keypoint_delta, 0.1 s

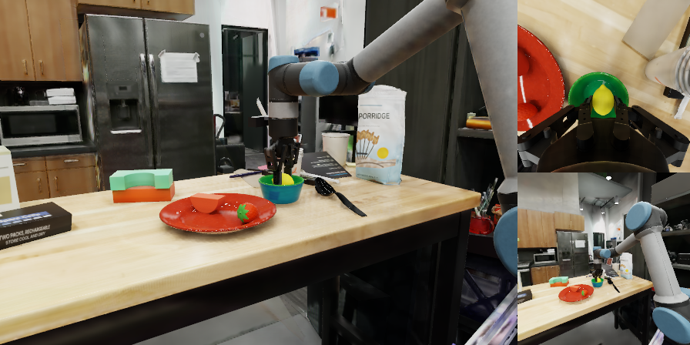R 60 231 944, 0 100 0, 61 1 80, 39. Camera 292, 0 23 97, 100 1 0

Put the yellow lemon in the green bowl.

R499508500524500531477499469
